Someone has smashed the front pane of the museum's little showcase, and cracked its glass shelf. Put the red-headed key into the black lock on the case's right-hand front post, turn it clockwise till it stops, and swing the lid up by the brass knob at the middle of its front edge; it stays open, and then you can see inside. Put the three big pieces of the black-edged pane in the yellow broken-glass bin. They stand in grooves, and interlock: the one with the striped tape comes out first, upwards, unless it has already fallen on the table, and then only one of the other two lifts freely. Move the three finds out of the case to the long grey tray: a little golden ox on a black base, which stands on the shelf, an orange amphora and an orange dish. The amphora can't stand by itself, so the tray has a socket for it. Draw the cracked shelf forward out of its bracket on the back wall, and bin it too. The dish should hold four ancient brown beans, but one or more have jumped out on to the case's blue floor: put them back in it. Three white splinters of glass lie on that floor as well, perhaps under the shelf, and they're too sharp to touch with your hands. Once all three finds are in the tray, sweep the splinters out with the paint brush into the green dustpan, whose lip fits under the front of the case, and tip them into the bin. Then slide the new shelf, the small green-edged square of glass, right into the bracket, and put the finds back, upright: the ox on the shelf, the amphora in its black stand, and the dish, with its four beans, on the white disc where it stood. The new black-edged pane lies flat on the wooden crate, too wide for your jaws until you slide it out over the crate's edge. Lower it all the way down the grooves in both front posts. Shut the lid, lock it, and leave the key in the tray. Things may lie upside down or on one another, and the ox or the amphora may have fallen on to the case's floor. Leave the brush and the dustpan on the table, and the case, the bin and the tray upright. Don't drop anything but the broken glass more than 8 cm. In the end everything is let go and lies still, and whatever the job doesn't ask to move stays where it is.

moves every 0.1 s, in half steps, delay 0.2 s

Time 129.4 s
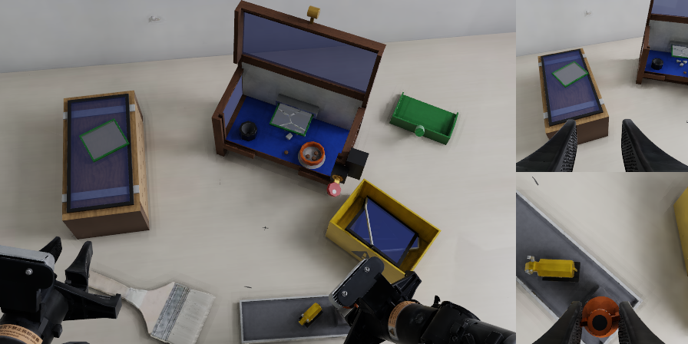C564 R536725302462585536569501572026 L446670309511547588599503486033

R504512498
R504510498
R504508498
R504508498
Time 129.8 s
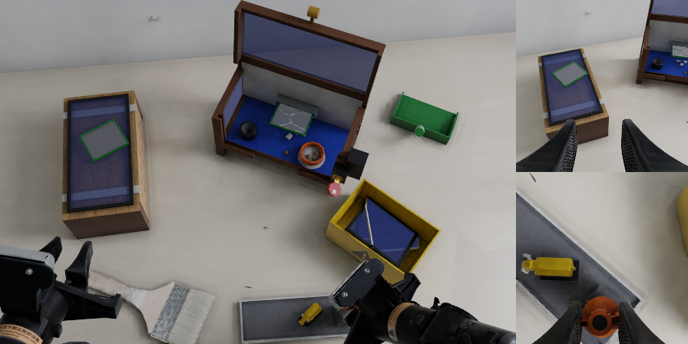C564 R536726302462585536570501572026 L446670309511547588599503486033

R502508500
R502506498
R504506498
R504506496
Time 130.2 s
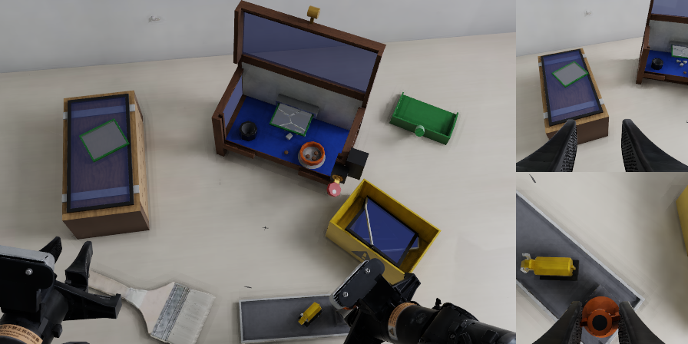C564 R536727302461585536570502571026 L446670309511547588599503486033

R504506496498500498516
R504506496498500498516
R502502498500500498510
R498496502
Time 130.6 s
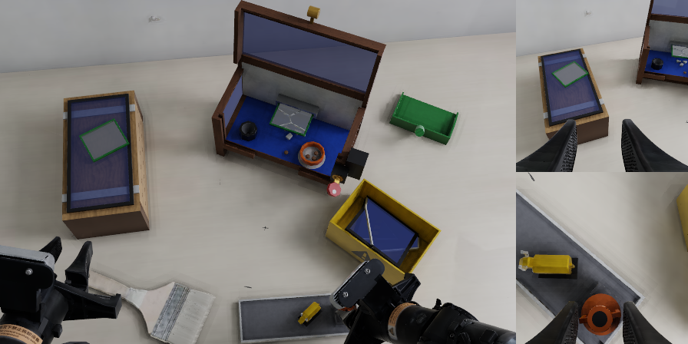C564 R536728302462585535570502571036 L446670309511547588599503486033

R498494502
R496496502
R496496502
R496496502
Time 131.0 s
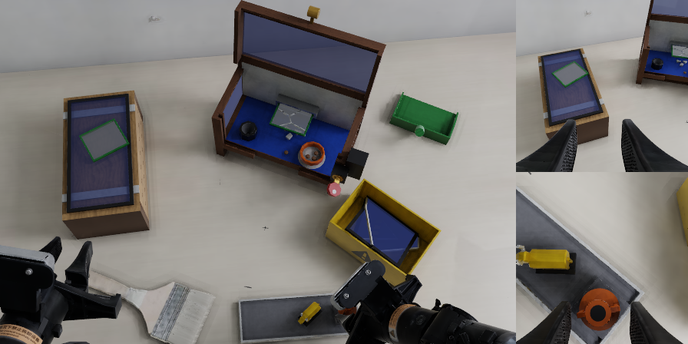C564 R537728301463586535570501571041 L446670309511547588599503486033

R498496502
R498496502
R498496502
R498496502
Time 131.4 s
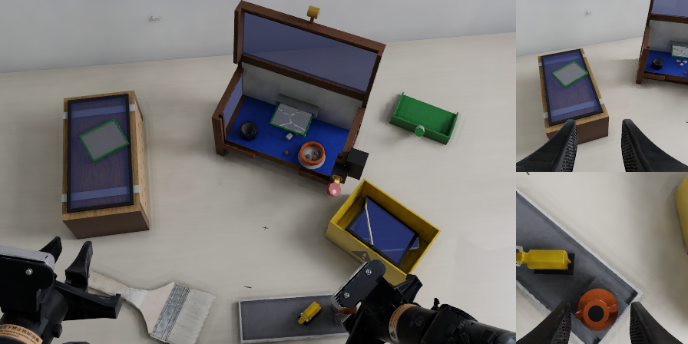C564 R537728302463586536571501571041 L446670309511547588599503486033

R498496500
hold
hold
hold
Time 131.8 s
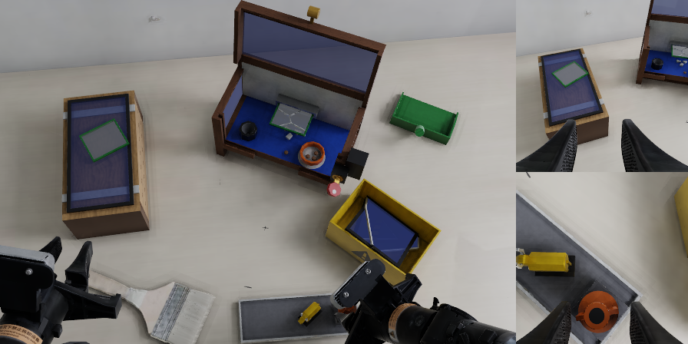C564 R536728302463586536571501571041 L446670309511547588599503486033

hold
R504480496 L522510518496506502500
R509462495 L542520537492512503500
R511448491 L559526551490514503500
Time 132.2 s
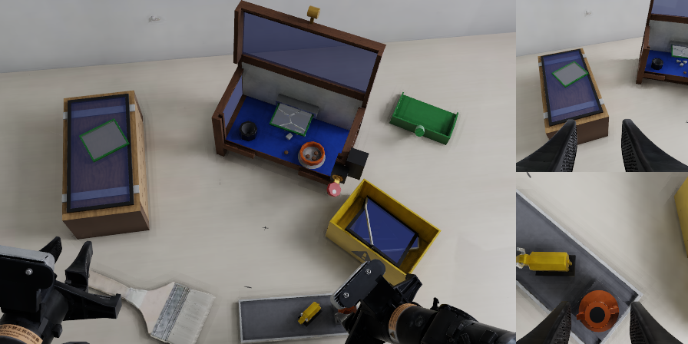C564 R537727302463585536571501571041 L447670309511547588599503486033

R511462491 L546520541494510501500
R516460502504504502500 L548520543494510501496
R521456512508508505500 L553524548494512503500
R524446521511512507500 L563526555491514505500
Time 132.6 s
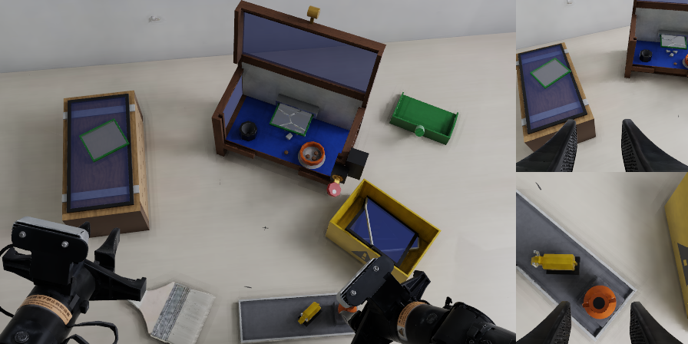C564 R538720301462585537570501571041 L454675315516553584598504479032

R518462516510508505500 L546520541494512503500
R524456521511512507500 L546520541494512503500
R529444529515516510500 L551524546494512503500
R534430536519518512500 L563530553492514503500
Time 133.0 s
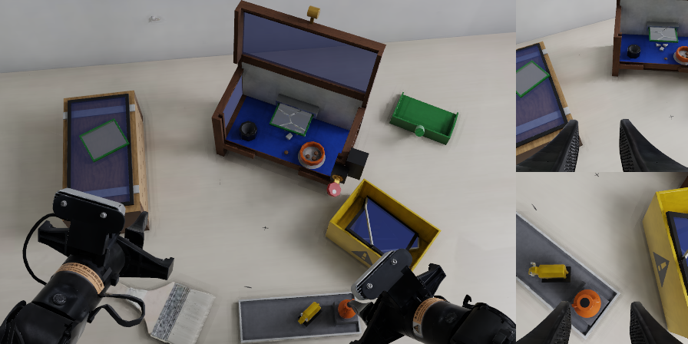C564 R541712303460581543573500568041 L462679323520557580596505473030

R525450527513514507500 L548524537494512501500
R525448527513514507500 L548524537494512503495
R529442529515514508500 L552528542494512503495
R534428536519518510500 L561534551492514503500
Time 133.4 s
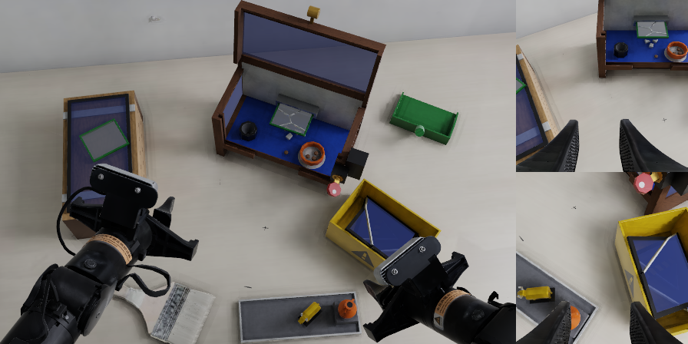C564 R545702308460574553579499561041 L469684330523561575594505467028

R525446527515512508500 L546526537494512501500
R525446527515512508500 L546528537494512501500
R529440529517514510500 L552532540492512503500
R533428534521518512500 L559538547489514505500
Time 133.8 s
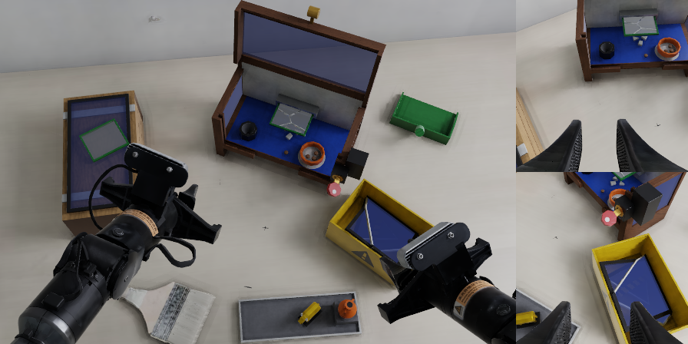C564 R549693313461567564584497554041 L477689337527565571592506460025

R523444527515514510500 L547530533492510503500
R523444527515514510500 L545534531492510503500
R529436531517514510500 L549540533490512503500
R532424536521518512500 L556546540489514505500
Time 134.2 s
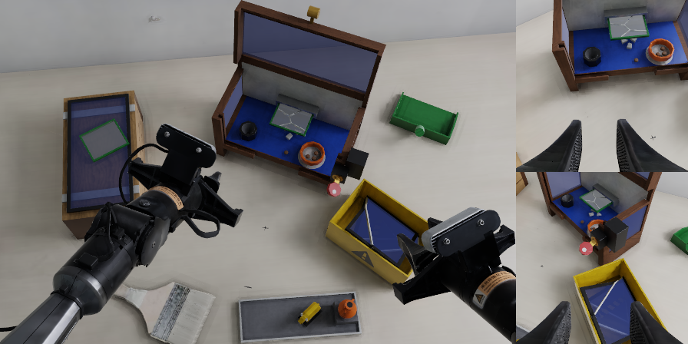C564 R554683317464559572589497546041 L485694345530568567589506455025

R523440529517512510500 L545538529489512505500
R512464517511508507500 L545540529489512505495
R505482511508502503500 L551542534489512505495
R499488506506500503500 L558550540487514505500
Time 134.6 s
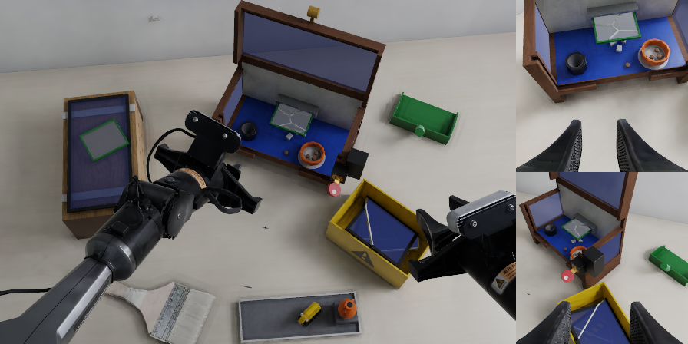C564 R558674322467551579592498539041 L492700351532572562586505449024

R499488508506500503500 L544538525490510503500
R499488506506502503500 L544540525490512503500
R499488506506502503500 L547542529490512503500
R499490506 L553546534490514503500
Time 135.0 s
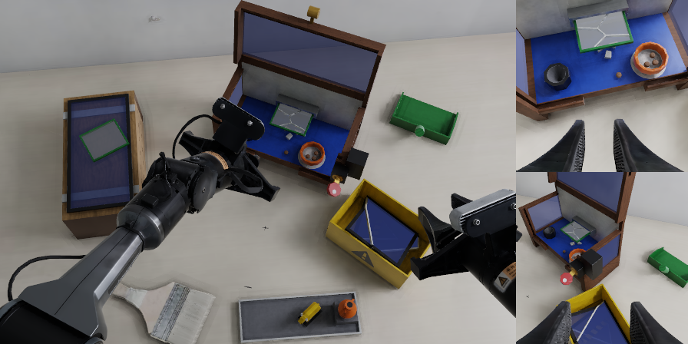C564 R558674322467551580592498539041 L499707358534576556583505444021

R500494504 L542538523490510503500
L537534516490510503495
L535528516492508503495
L533526514492508503500
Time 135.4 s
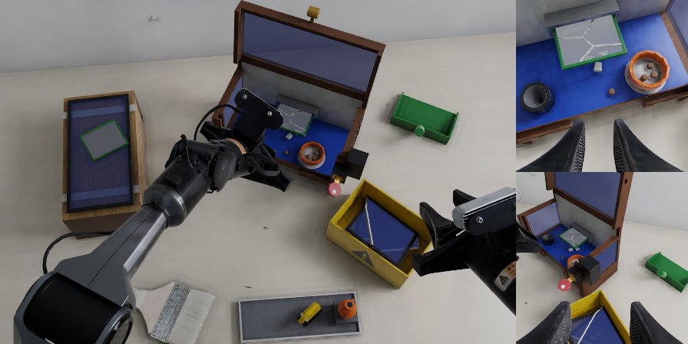C564 R559672323468548581593499537041 L506713364536578551579503439020

L527524509494508503500
L521520506494506501500
L518516504496506502500
L518514502496506502500
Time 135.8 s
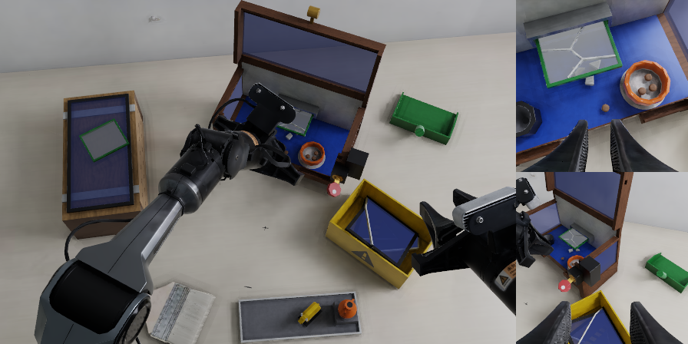C564 R559672323468548581593499537041 L510717367536580547577502437017

L516514502496506502500
L518514502494506501500
L518514500494506501500
L513510495496504502500
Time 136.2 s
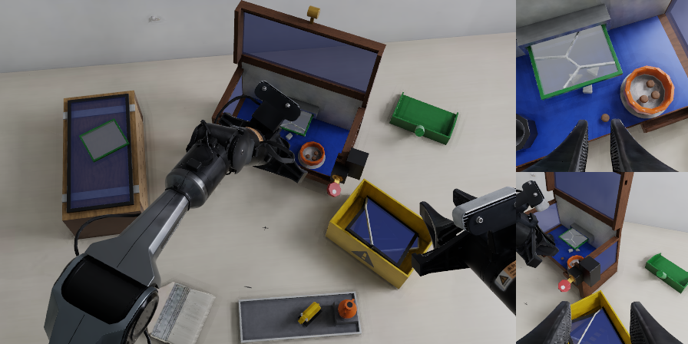C564 R559672323468548581593498537041 L512719369537581546576502435017

L509506493
L507504493
L507502493
L507504493
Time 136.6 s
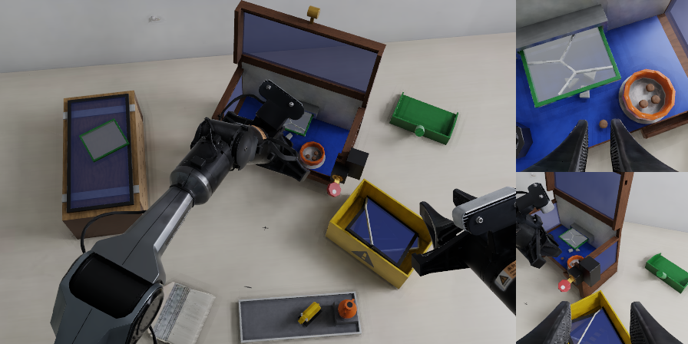C564 R559672323468548581593498538041 L513720370537582545575502434017

L505504492
L505502494
L502502496
hold
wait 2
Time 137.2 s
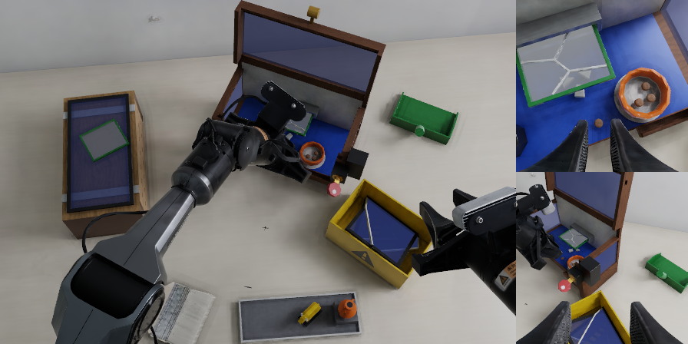C564 R559672323468548581593499538041 L514720369537582544575501434017

L504510502
L506520505
L505524507
L505522507
L507512509
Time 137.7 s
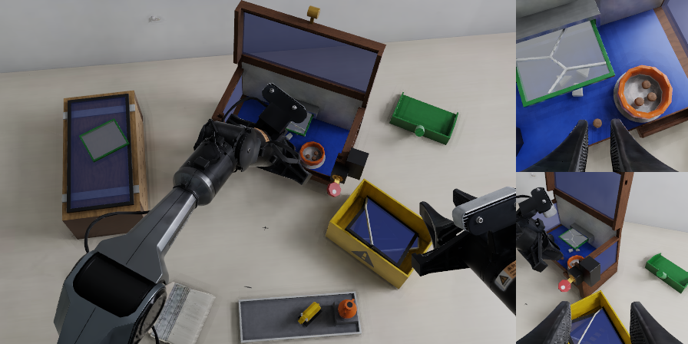C564 R559672323468548581593499538041 L514723369537583543575501433017

L507508511
L507508511
L505510511
L505508509
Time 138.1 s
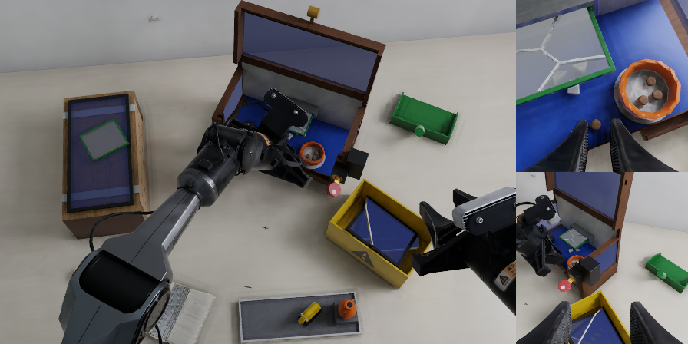C564 R559672323468548581593499538041 L514726369536583542574501433017

L505502507
L504502504
L502502504
L502502504
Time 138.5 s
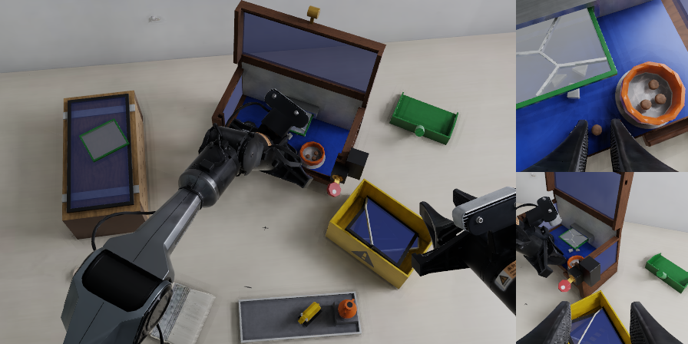C564 R559672323468548581593499538041 L515727370537583543575501433017

L502502502
hold
L500506500
L498508500
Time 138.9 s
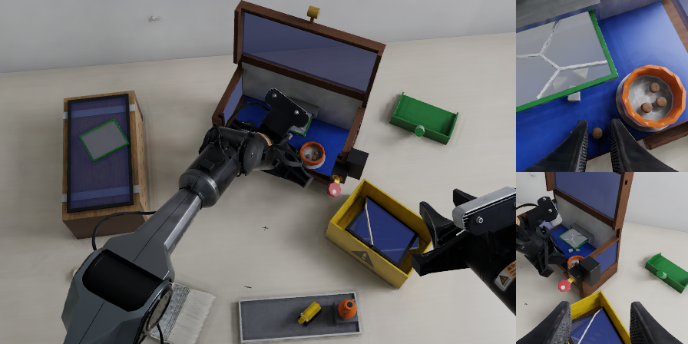C564 R559672323468548581593499538041 L515727371537582544575502434017

L498508500
L498508498
L498508498
L496508498
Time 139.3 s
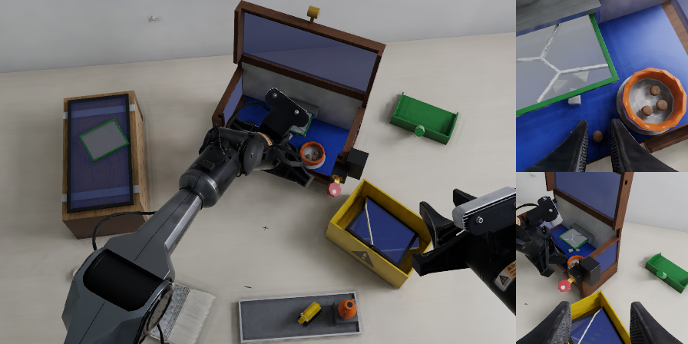C564 R559672323468548581593499538041 L515727371537581544575502434017

L498508496
L496508496
L498506498
L498506498
L498506496
L498506496
L498506498
L498506498
L498506498
L498504498
L498504498
L498504498
L498504498
L498504498
L498504498
L498504498
L498504498
L498504498
L498504498
L498504498
L498504498
L498504498498500500495
L498504498498500500495
L498502498498500500495
L500502498500500502495
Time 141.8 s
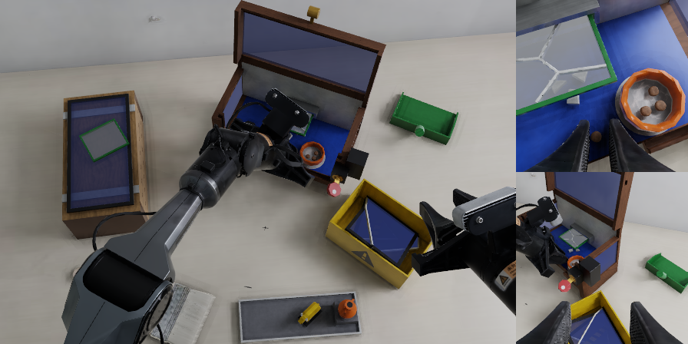C564 R559672323468548581593499538041 L516727371538581544575501434014

L500504498500500502495
L498502500500500502495
L496502502
L496502504
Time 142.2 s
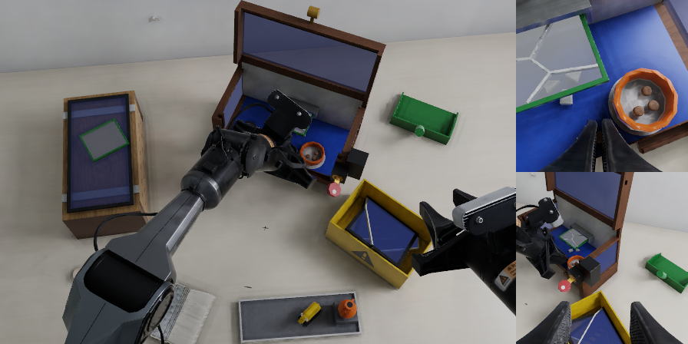C564 R559672323468548581593499538041 L517727370538581544575501433005

L496502504
L496502502500500500507
L496502502
L496502502
L496502502
L496502502
L496502502
L496502502
L496502502
L496502502
L496484502
L494466501
L494452501
L493436505
L497420508
L503408512509498495500
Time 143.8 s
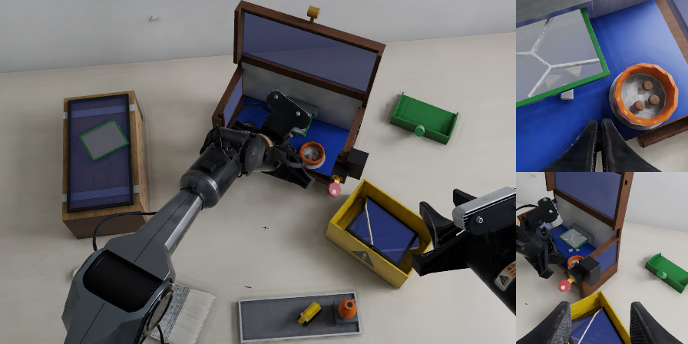C564 R559672323468548581593499538041 L515727369537583541574500433004

L529412515513500493500
L549420515515502490500
L557432512515504490500
L551446508511504491500
